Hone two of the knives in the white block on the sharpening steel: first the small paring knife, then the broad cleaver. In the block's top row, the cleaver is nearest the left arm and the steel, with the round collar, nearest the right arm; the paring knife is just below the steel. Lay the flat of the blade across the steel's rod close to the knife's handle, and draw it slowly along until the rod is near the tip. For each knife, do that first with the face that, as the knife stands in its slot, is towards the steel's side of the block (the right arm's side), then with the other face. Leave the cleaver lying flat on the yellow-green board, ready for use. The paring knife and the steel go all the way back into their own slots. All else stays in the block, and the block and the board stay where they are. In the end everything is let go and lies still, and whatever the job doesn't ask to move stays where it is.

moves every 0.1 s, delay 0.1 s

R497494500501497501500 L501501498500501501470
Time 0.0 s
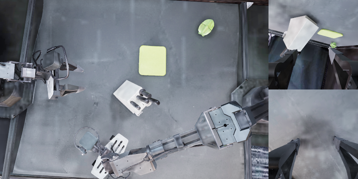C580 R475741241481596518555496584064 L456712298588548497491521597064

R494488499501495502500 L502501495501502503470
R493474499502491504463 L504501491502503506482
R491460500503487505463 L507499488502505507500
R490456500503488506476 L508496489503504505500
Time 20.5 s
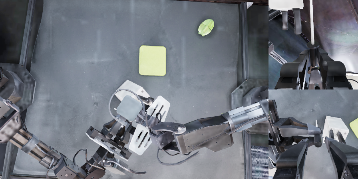C580 R497684266455583533551494586030 L495691266564495577438437547015

R501503499
R505495498
R508488495
R521489500499502500500
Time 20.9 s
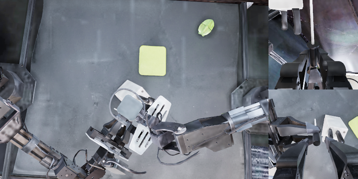C580 R498684266457584533552493585030 L495691266563495577438437546015

R532491504497502502500
R536506512496503502500
R534519517496504501500
R532527520496504500500
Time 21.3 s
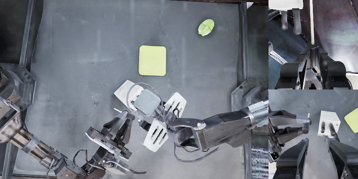C580 R506681268456584532555497584030 L495691266563495577438437546015

R521521515497503499500
R520521514497503499500
R522524513497504499500
R523523514497504499500
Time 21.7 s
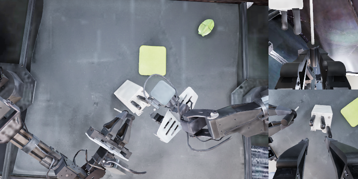C580 R516687273455585529558503581030 L495691266563495577438437546015

R520522512498503499500
R515518510
R510518508
R506518507
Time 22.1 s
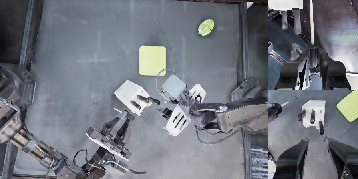C580 R522692276455585528561506579030 L495691266563495577438437546015

R504519506500501498500
R503517506
R503516506
R503516506500501498500
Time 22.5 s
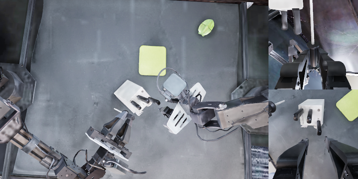C580 R522695277455585528561507579030 L495691266563495577438437546015

R503516506
R504514505
R504512504501501497500
R503510503
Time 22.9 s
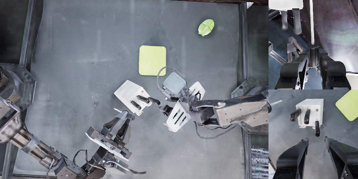C580 R523697278455585527562508578030 L495691266563495577438437546015

R503510503
R503509503
R503509503
R503509502
R502506501
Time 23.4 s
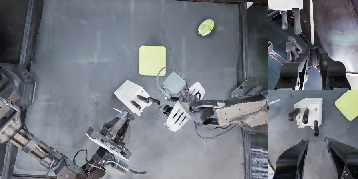C580 R523698279456585528562507578030 L495691266563495577438437546015

R501503501
R501502501
hold
hold
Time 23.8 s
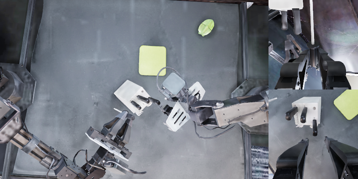C580 R524699279457586528562505578030 L495691266563495577438437546015

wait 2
R496504500
R493509501
R491514502500499500500
R491515503
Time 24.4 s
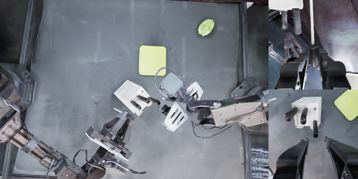C580 R522702279457586528562505578030 L495691266563495577438437546015

R492512503
R494510503
R495509503
R495508502
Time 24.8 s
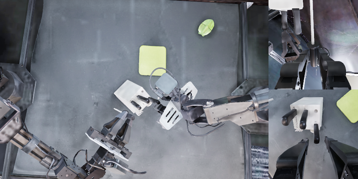C580 R519706280457586528562505578030 L495691266563495577438437546015

R496507502
R497506501
R497506502
R496506502
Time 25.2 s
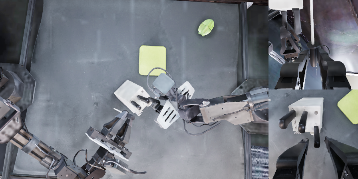C580 R518708281457586528562505578030 L495691266563495577438437546015

R497504501
R499502501
hold
hold
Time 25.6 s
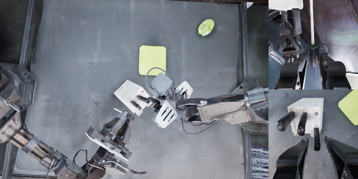C580 R517710282457586528562505578030 L495691266563495577438437546015

hold
R500500500500500500470
R500499499500500500470
R500499500500500500484
R500500500500500500490
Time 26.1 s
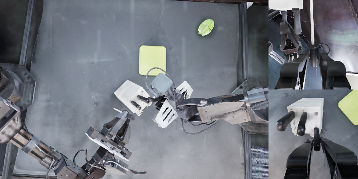C580 R517710282457586528562505578011 L495691266563495577438437546015

R500499499500500500490
R500500499500500500490
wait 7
R502491495499499501490 L499499502499500499490
R503483490499498502490 L499498504498500498490
R507476486 L497495510496499495490
R508471484499498502490 L494492516494499492490
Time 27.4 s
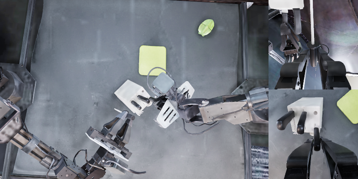C580 R519708281458586528562505578011 L495691266563495577437439548015

R509469484499498502490 L491488525492497488490
R510469485 L490485532490496485490
R512469485 L490484535489496483490
R513467484 L491485535489496482490
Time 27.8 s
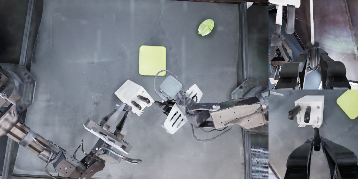C580 R523700277457586528562506578011 L493688273561494579427456552015

R513463495499497500490 L493486532490496483490
R512461508498495498490 L494487529492496485490
R509466514498496498490 L496489523494497489490
R505469523498496500490 L497491520495498490490
